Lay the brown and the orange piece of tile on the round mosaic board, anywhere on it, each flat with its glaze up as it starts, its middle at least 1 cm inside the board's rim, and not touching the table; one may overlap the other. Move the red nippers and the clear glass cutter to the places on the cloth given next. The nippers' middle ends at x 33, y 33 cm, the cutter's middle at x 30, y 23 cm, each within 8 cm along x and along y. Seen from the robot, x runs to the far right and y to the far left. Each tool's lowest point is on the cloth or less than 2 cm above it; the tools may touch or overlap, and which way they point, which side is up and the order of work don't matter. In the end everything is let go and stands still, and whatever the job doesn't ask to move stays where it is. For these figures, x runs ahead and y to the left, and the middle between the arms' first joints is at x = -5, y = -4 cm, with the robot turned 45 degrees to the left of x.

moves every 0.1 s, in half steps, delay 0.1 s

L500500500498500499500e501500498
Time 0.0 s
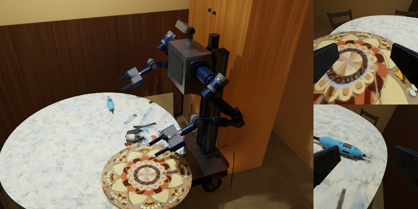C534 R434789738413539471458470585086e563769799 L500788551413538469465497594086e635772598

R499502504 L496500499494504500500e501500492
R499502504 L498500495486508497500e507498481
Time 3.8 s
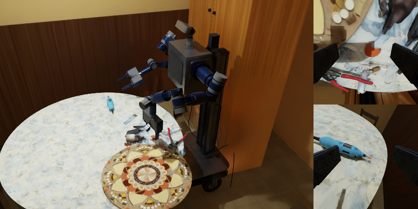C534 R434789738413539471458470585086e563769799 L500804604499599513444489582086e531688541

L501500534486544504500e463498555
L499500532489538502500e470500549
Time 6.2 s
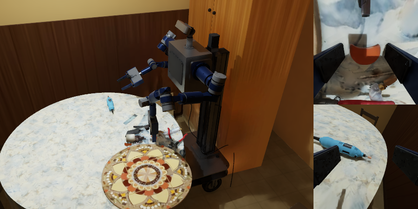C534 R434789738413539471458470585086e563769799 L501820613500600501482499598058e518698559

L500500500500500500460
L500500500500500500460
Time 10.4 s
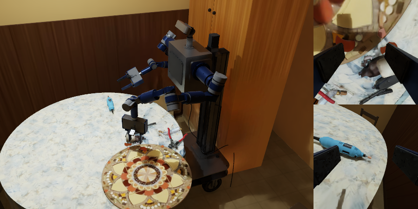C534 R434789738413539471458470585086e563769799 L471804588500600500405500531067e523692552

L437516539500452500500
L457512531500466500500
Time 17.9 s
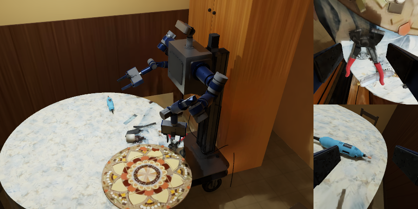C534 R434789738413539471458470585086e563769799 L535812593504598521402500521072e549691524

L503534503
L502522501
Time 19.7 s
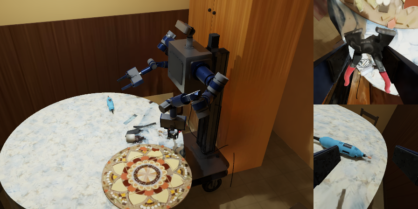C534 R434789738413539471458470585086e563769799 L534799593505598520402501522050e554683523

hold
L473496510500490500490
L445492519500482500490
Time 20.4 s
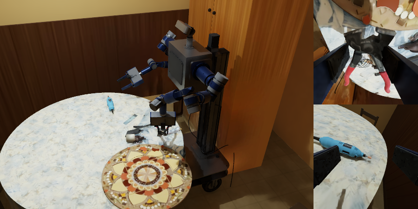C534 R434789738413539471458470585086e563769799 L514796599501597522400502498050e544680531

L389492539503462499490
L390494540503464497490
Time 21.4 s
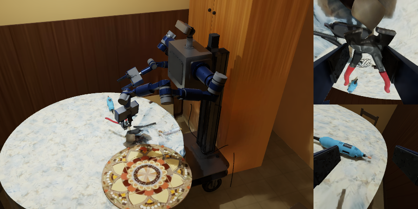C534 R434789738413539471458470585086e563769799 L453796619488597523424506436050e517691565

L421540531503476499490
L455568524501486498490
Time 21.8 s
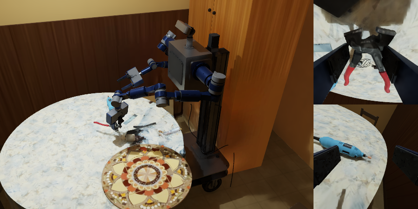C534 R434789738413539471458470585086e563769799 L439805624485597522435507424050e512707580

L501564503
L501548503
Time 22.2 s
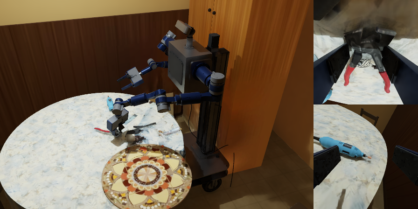C534 R434789738413539471458470585086e563769799 L438817624485596522435508424050e513718584

L499504502500500500523
L499502502500500500523
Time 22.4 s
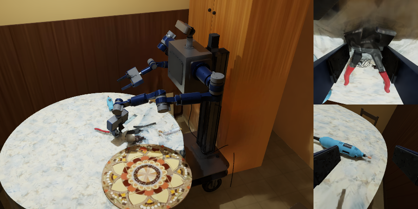C534 R434789738413539471458470585086e563769799 L438818624485596522435508424054e513718585

L499500502500500500514
hold
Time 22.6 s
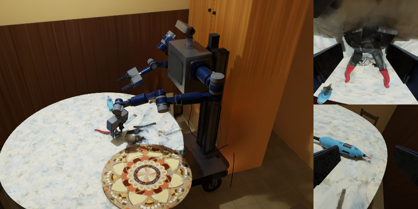C534 R434789738413539471458470585086e563769799 L438818625485596522435507424072e513719585

hold
hold
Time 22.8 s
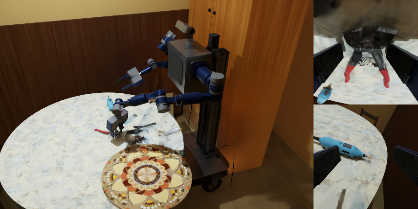C534 R434789738413539471458470585086e563769799 L438818625485596522435507424072e513718585

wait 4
L500472500
L500444500
L501414498
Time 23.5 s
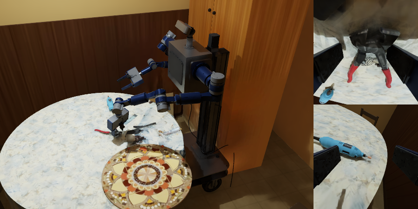C534 R434789738413539471458470585086e563769799 L439815626486596522435508424072e513715584

L503400497
L543424498498484493488
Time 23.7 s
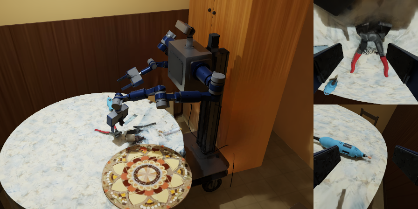C534 R434789738413539471458470585086e563769799 L439805626486596523435508424072e512707581

L587454501495466483488
L608474500494460481495
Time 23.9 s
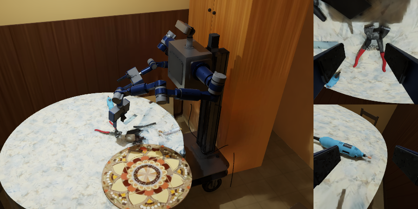C534 R434789738413539471458470585086e563769799 L446799626488597520443510418063e513697577

L617488499494458481500
L621496501494458481500
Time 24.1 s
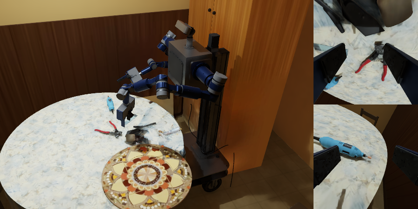C534 R434789738413539471458470585086e563769799 L459797626493598517458513410061e515688575

L621498501494458481500
L621502501495458479500
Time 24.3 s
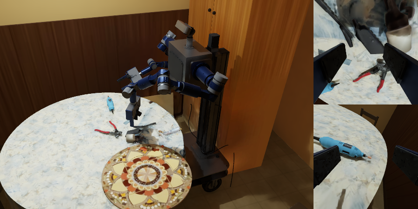C534 R434789738413539471458470585086e563769799 L472797626498599514474513404061e517680575

L620504502493456478500
L618508502494460481500
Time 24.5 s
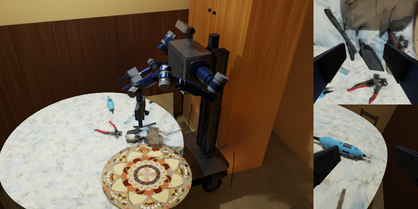C534 R434789738413539471458470585086e563769799 L485798626505599512491512401061e519675576

L614512500495464483500
L613516500495464483500
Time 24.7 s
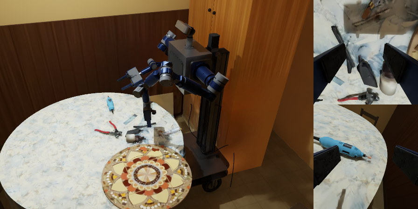C534 R434789738413539471458470585086e563769799 L498799626510599511507510401061e520670578

L612518502495466483500
L610522501495466483500
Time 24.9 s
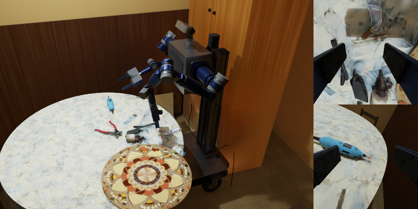C534 R434789738413539471458470585086e563769799 L510800626515598511521507402061e521668579

L608524500495466483500
L585518500496474488500
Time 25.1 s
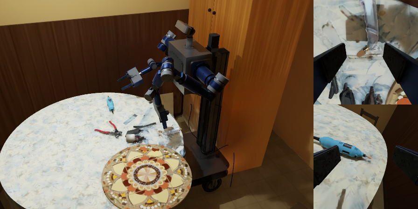C534 R434789738413539471458470585086e563769799 L522803626520597511534504406061e521667581

L562512499499482491500
L530506500499490496500
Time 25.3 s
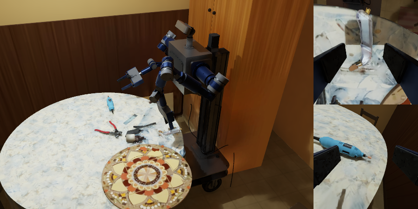C534 R434789738413539471458470585086e563769799 L531804626523597511542501409061e521667582

L508502501
hold
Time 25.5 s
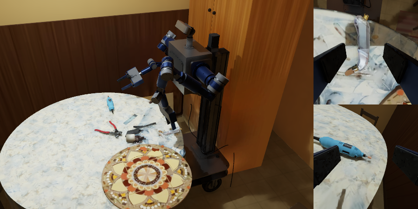C534 R434789738413539471458470585086e563769799 L533805626524596512544500410061e521667582

hold
hold
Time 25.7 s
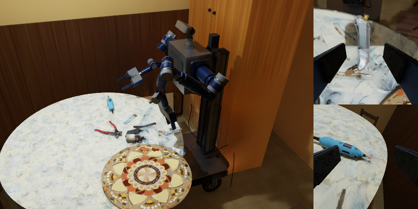C534 R434789738413539471458470585086e563769799 L533805626524596512544500410061e521667582

L507520505500500500495
L511540510500500500495
L516546510
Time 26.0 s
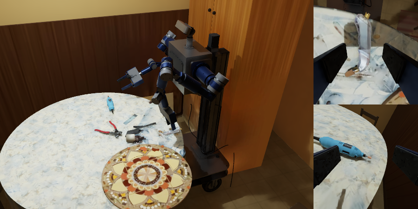C534 R434789738413539471458470585086e563769799 L534807627524596512545500410058e520669584

L512542508
L507536505
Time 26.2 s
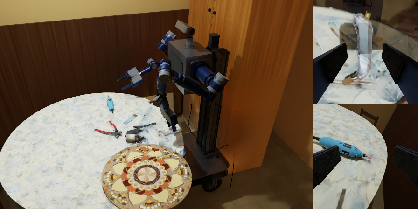C534 R434789738413539471458470585086e563769799 L535812628524596512545500411057e518673586

L504532501
L502520501
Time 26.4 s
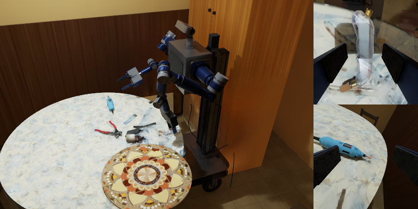C534 R434789738413539471458470585086e563769799 L536816628524596512545500411057e517676587

L502510501
L500504500500498500460
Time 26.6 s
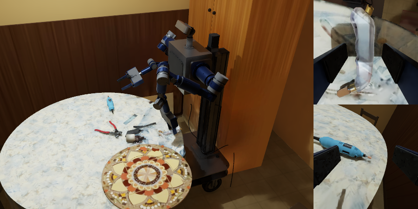C534 R434789738413539471458470585086e563769799 L536817629524596512545500411057e516677588

L500502500500498500460
L500500500500500500466
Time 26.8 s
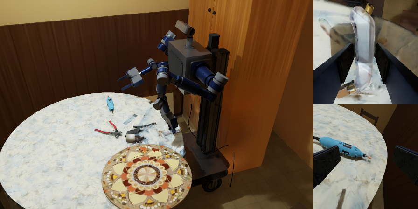C534 R434789738413539471458470585086e563769799 L536818628524596512545500411029e516678588

L500500500500502500478
L500500500500500500479
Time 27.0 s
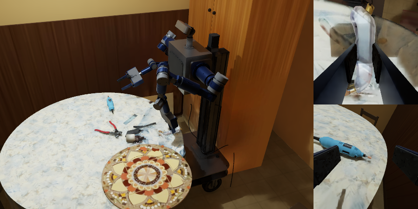C534 R434789738413539471458470585086e563769799 L536818628524596512545500411022e516678588

L498500499500500500479
hold
L500482500
L500464500
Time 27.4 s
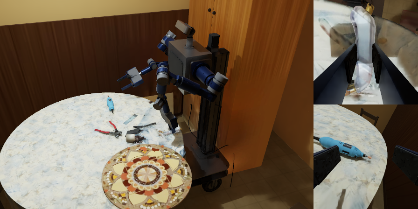C534 R434789738413539471458470585086e563769799 L536817628524596512545500411022e516677588

L492452499
L485450499
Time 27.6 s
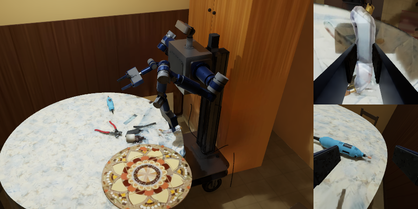C534 R434789738413539471458470585086e563769799 L536813628524596512545500411022e517674587

L479456499
L477462498
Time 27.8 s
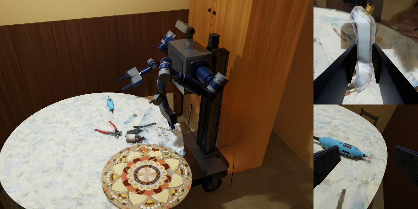C534 R434789738413539471458470585086e563769799 L534808628524596512545499411022e519670585

L485480499
L496494499
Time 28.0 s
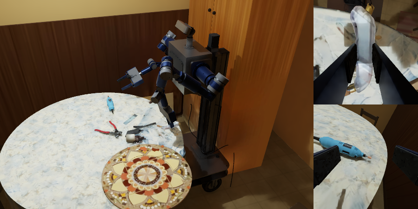C534 R434789738413539471458470585086e563769799 L532805628524596512545499411022e521667584

hold
hold
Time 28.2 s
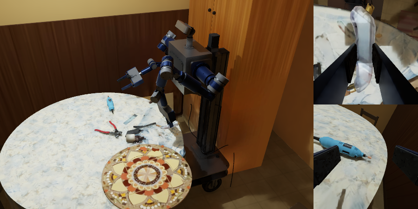C534 R434789738413539471458470585086e563769799 L532805628524596512545500411022e521667584

hold
L473494511500490500490
L444486525500478500490
L416480538500468500490
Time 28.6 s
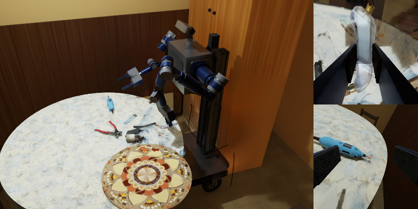C534 R434789738413539471458470585086e563769799 L528804630524596513550499413022e521667584

L401478545500462500490
L391480550499458502490
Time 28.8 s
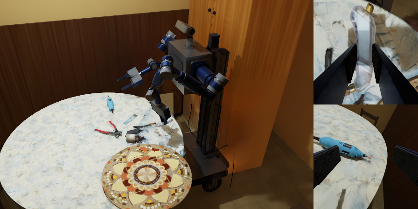C534 R434789738413539471458470585086e563769799 L518801634521596516561499421022e521667586

L393484551500458500490
L391488550502458501490
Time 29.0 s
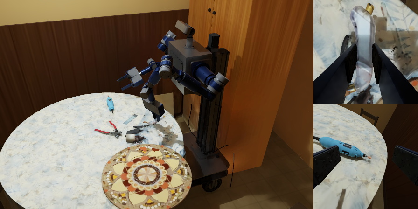C534 R434789738413539471458470585086e563769799 L506799639518597519573500431022e520668589

L393492549500458500490
L391498550500458500490
